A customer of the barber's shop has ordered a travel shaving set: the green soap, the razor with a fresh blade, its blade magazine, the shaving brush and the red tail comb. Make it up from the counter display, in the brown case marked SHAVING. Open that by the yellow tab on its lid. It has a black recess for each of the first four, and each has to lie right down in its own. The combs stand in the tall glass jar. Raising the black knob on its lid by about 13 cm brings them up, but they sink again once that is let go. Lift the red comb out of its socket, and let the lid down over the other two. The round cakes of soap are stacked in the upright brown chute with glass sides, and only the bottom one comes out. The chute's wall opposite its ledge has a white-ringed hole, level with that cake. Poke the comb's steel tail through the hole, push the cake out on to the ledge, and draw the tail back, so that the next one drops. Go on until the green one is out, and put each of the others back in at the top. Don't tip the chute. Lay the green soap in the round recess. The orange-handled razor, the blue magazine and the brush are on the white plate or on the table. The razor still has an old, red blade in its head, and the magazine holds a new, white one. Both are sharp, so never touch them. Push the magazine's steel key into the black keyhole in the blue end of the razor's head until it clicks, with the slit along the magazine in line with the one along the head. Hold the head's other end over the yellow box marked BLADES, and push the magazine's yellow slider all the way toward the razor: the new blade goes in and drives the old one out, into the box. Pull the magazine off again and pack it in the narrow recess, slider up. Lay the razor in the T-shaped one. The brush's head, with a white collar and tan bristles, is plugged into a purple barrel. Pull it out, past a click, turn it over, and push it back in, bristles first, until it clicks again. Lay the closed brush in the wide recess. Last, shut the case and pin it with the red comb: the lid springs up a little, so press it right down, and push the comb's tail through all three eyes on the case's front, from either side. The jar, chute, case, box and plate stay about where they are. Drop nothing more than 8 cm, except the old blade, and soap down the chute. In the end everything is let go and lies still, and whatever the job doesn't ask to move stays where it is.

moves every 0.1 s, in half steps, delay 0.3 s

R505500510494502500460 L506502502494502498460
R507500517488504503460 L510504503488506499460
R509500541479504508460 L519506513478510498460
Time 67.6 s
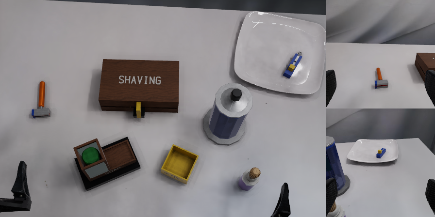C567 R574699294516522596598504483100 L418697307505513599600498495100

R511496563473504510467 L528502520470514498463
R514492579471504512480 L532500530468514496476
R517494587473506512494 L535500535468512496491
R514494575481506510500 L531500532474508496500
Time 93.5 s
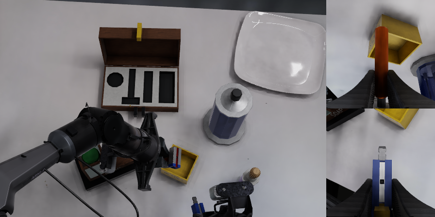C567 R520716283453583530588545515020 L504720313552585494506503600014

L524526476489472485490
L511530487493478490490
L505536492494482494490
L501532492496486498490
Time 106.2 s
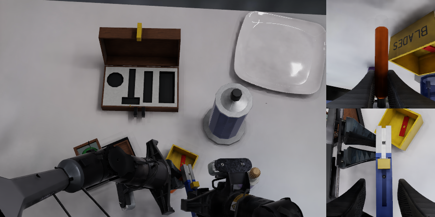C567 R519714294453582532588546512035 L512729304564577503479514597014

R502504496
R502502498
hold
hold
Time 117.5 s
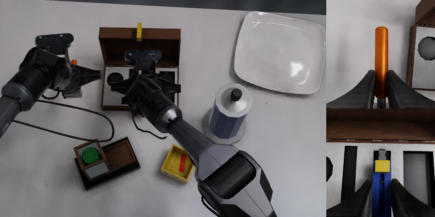C567 R491734369501585552600500498020 L447720364502593536600497505014

L487494519508508505490
L491494517508506503490
L495494512508504501490
L499494510506502500490
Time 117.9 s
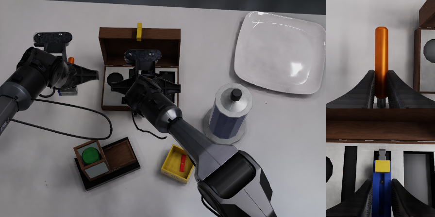C567 R491735369501585552600500498020 L444721366500593538600500500014

L499496508
L499496508
L499496508
L500496506
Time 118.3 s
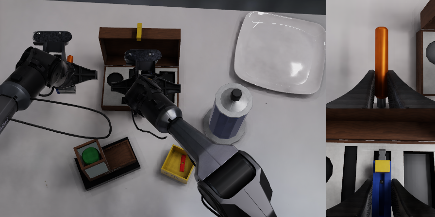C567 R491735369501585552600500498020 L444720367500592539600501498014

L500498504
hold
hold
hold
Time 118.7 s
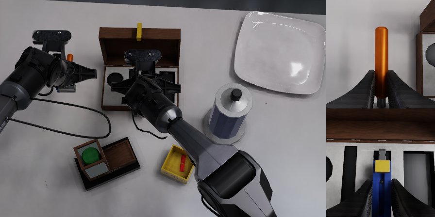C567 R491735369501585552600500498020 L444720368500592540600500498014

R500504500
R500508498
R500508500
R500508500
R500504500
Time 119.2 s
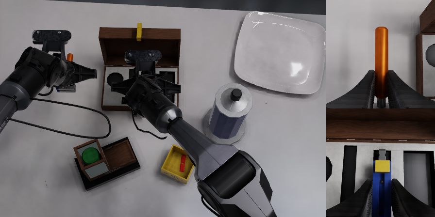C567 R491735369501585552600500498020 L444720368500591540600500498014

R500504500
R500504500
R500504500
R500504500
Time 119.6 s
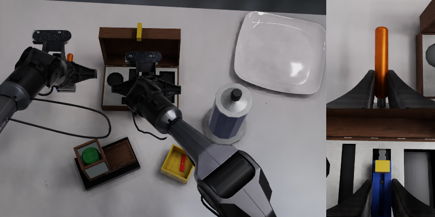C567 R491736369501585552600500498020 L444720368500591540600500498014

R500504500
hold
hold
hold
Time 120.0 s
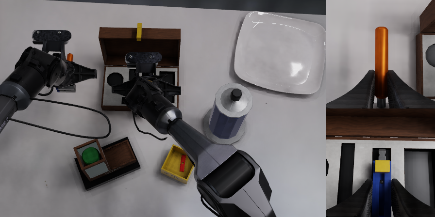C567 R491737369501585552600500498020 L444720368500591540600500498014

hold
R500500500500500498514
R500500500500500498509
R500500502500500498506
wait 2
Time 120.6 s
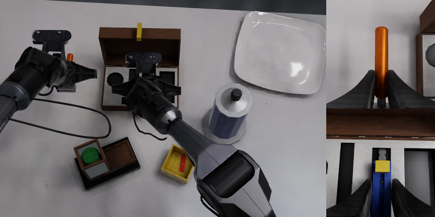C567 R491737369501585552600500498025 L444720368500591540600500498014

hold
hold
hold
hold
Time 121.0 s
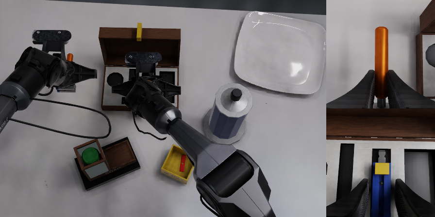C567 R491737369502585552600500498028 L444720368500591540600500498014

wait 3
R499478492
R501458484
R518456473499494508528
R533464461495488516528
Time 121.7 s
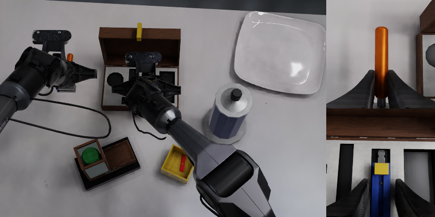C567 R492737369502585552600499497028 L444720368500591540600500498014

R534482441492484527514 L520504498
R533490433490484533500 L540510499
R521492438492488529500 L544512499
R511482437494490531500 L564518499
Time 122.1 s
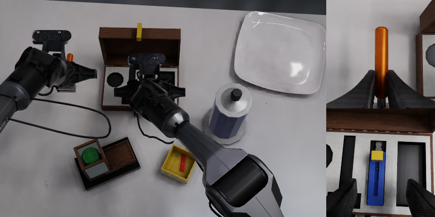C567 R494732363496586550600503502055 L444720368500591540600501498014

R507472431496490530500 L578520500
R506466425498490532500 L588522499500500498490
R519466428508494527500 L592524497
R531470431516498523500 L590524497
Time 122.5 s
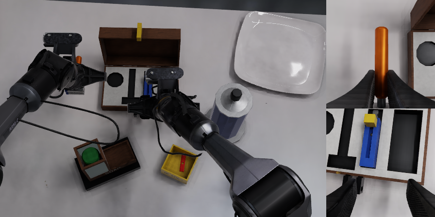C567 R498731351480588544598518509055 L450722367500592540600501498014

R541474435521502518500 L588526495
R531480458517502513500 L560520493
R531488458521504510500 L554520498
R536496449525506508500 L554522504
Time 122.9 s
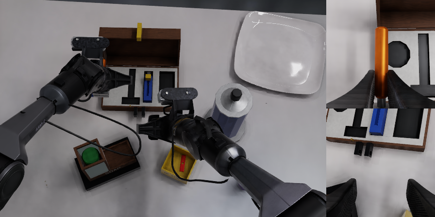C567 R501726338466583545594531514055 L465726367501591541600501496014

R543500436529506508500 L563526507
R533498453522506504500 L550522502498498500490
R531498454522508504500 L530526500
R534502447522510504500 L514530499
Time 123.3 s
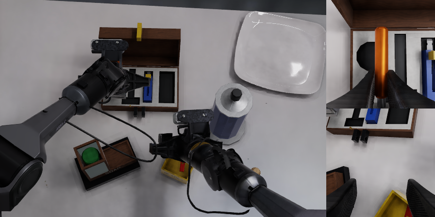C567 R507725328463576553593534517055 L475730368501591541600500497014

R541508435524512504500 L510534501
R534504451520510502500 L512526503
R543504457520514500500 L512514501
R551504454520518496500 L510506499
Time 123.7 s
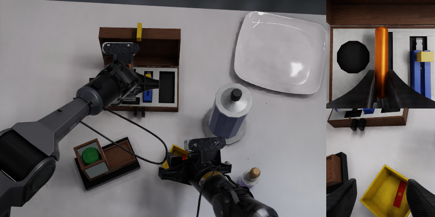C567 R512727318463569562592534518055 L479734368500592540600501497014

R562510445520522494500 L508502499
R576512450519528486500 L508502499
R587512457519532481500 L508502499
R578508472514528479500 L508502499
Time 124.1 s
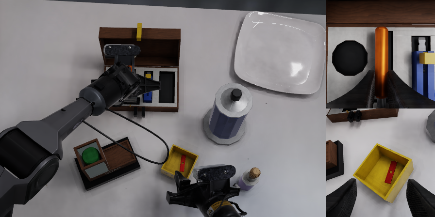C567 R517729308466563570593532517055 L479737368500592540600501498014

R589508479512532473500 L506500500
R591508479512532469500
R579506484510526473500
R580500494510524475500
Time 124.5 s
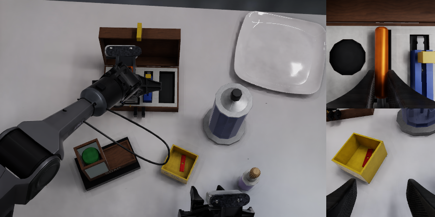C567 R526730300480559578597524506055 L480737368500592540600501498014

R574494500510520477500
R572492500510518477500
R566492501508518479500
R552494502507514483500
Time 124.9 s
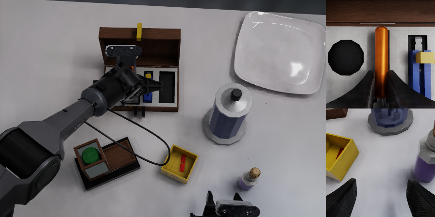C567 R536731297497558582599513494055 L480737368500591540600501498014

R545492507507510485500
R543490509507508487500
R541490509507508487500
R543490509507508487500
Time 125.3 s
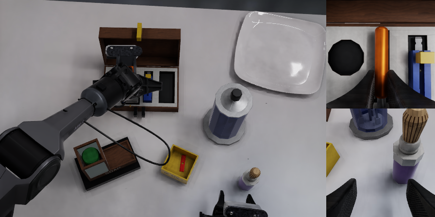C567 R542731297507555583599507487055 L480737368500591540600501498014

R543488511507508487500
R545488511507510487500
R541490509507508489500
R535490507507506491500
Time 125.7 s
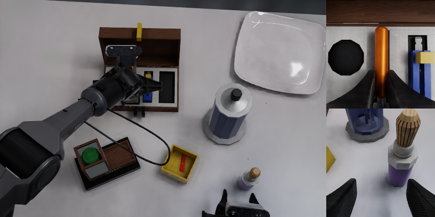C567 R544730298509554584599505486055 L480737368500591540600501498014

R531492506506506494500
R526494504506506494500
R524494504504506494500
R522494504504504494500
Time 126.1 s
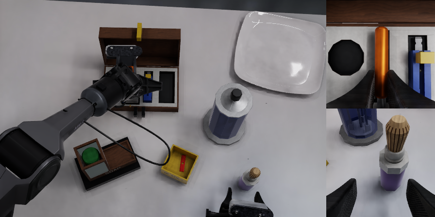C567 R546730298512552584599502485055 L480737368500591540600501498014

R518494503504504494500
R514496501
R508498501
R504500500
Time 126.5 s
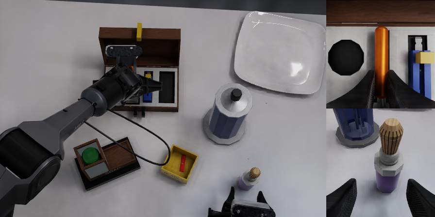C567 R548729299513551585599501484055 L480737368500591540600501498014

hold
hold
hold
hold
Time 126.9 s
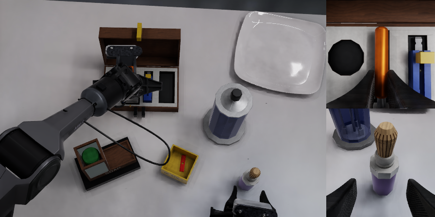C567 R549729299515550585598500483055 L480737368500591540600501498014

hold
R503502516 L500504500
R506504530 L502504500
R502506530 L502506500
R498508526 L502506500
R498508522 L502506502
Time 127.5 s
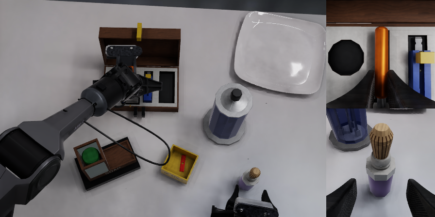C567 R550729300517550585598499481055 L480737368500591540600501498014

R497510518 L502504502
R497510516 L502504500
R497510514 L502504500
R495508512 L504502500
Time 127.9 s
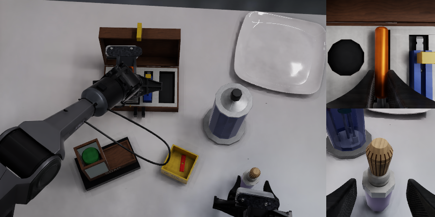C567 R552729305517549586598498481055 L480737368500592540600501498014

R495508512 L502506500
R495508510 L502506500
R494508506 L500504500
R492506503 L500502498
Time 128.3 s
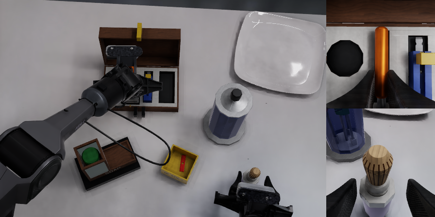C567 R553730308517549585598498481055 L480738368500591541600501498014

R492506501
R494504498
R494504498498500504460
R492504499498500504460
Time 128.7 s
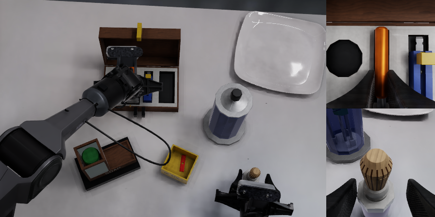C567 R553730309517549585598497482055 L481738368500591540600501498014

R492504501498500504460
R494504500498500504465
R494504500498500502465
R496504498498500502465
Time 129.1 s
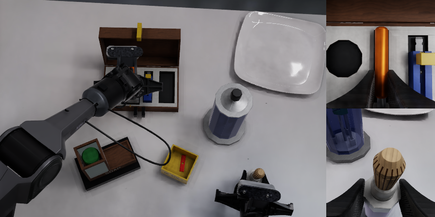C567 R553730309517549585598498482036 L481738368500591541600501498014

R498504498
R498504498
R498504498
hold
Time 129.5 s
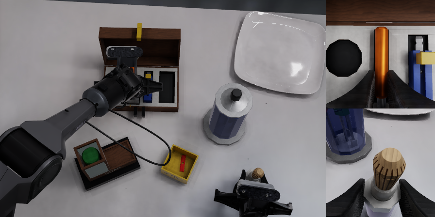C567 R552730309516549585598499482036 L481738368500591540600501498014

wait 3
R498486496502500502517
R496468494504500502517
R496458478504500504513
R502448468508502501500
R508466471506504498500
R513482483506506496500
R512488493506504494500
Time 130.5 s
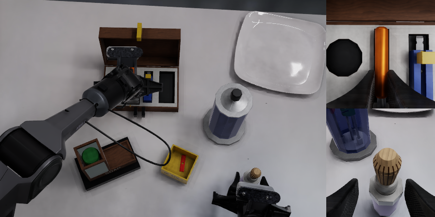C567 R550728306513552585598503483051 L481738368500592540600501498014

R510490495506502494500
R510492497506504494500
R512490501508504493500
R512486503508504495500
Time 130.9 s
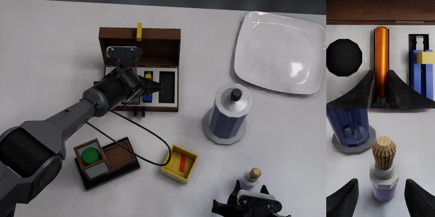C567 R550727302514554583598504481051 L481738368500592540600501498014

R510484505508502495500
R511484507510502495500
R511482507510502495500
R511482507510502495500
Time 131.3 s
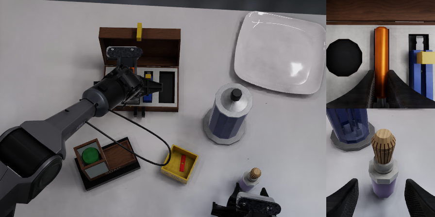C567 R550728301515555583598503481051 L481738368500592540600501498014

R511486507508502495500
R508490505506500496500
R506494502
R504498502
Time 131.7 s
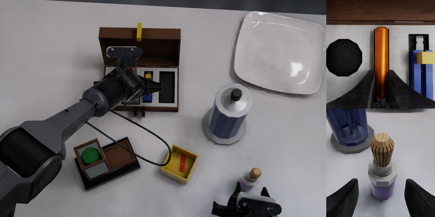C567 R550727301515553584598503480051 L481738368500592540600501498014

hold
hold
hold
hold
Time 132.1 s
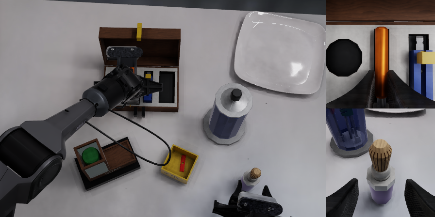C567 R551726302516551585598503480051 L481738368500592540600501498014

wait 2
R501508512
R502512520500500498500
R502514520
R499516518
R499516516
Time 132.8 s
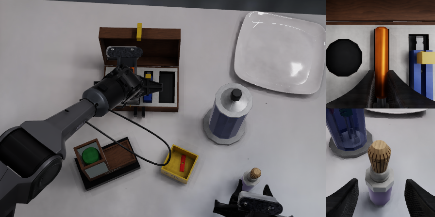C567 R551726303516550585598501480051 L481738368500592540600501498014

R499516516498502500500
R499514514
R497512514
R495510514
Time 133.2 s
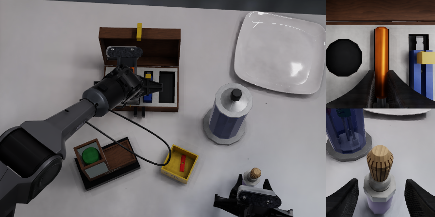C567 R552728306517549585598500481051 L481738368500592540600501498014

R495510514
R495508510
R494504506
R494502504
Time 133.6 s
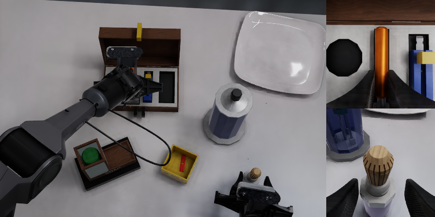C567 R553730308518550585598498480051 L481738368500592540600501498014

R494500502
R494500502500502502460
R494500502500502502460
R496502502498502502464
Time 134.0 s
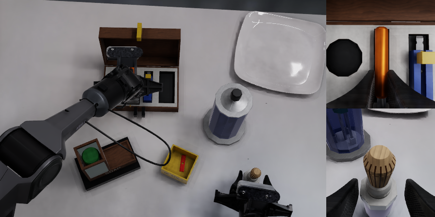C567 R553730308517550585598498481051 L481738368500592540600501498014

R500502500498502502465
R500502500498500500465
R500502500498500500465
hold
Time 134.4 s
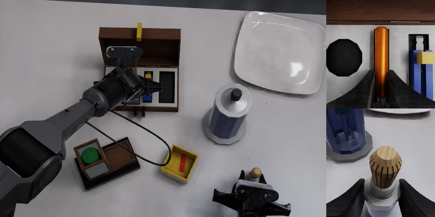C567 R552730309517550585598499481036 L481738368500591540600501498014

hold
hold
hold
R500480498 L500500500502500500514
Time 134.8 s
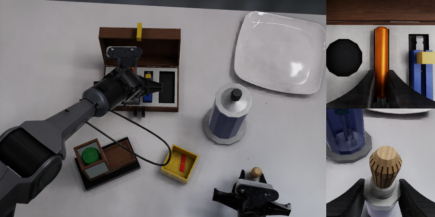C567 R552730309518550585598499480036 L481738368500591540600501498014

R498458500 L500500500502500500509
R481448514497492510490 L500500502502500500506
R466448525493486519490
R448458534490478525490 L500504498
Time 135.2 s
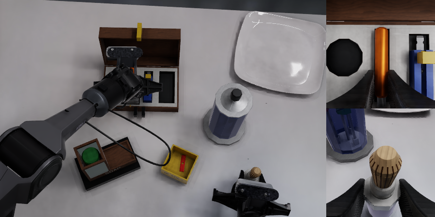C567 R551729309516552584598500481036 L480738368500591541600501498019

R437464537488472529490 L500504498
R431464537488468529490 L500504498
R429460538486468529490
R431458535484470529490 L500482494
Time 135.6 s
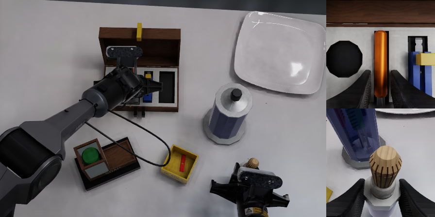C567 R546723312505558581598513485036 L481738369500591542600501498022

R432456533484470529490 L499462490
R434454529484470531490 L502446472505508492529
R434454529482472531490 L504440454511514485529
R436454527480472530490 L510444441516520479517
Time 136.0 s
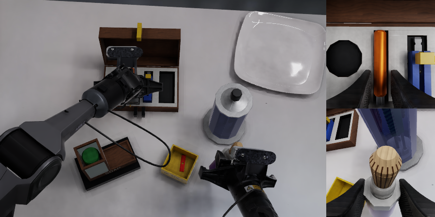C567 R535718318481565573595531497036 L481737368501591542600500498022

R440458527478472530490 L515448439522522474500
R444458524478472530490 L517452436524524472500
R446458524478472530490 L519454438526526472500
R448456524476474530490 L519452438526526472500
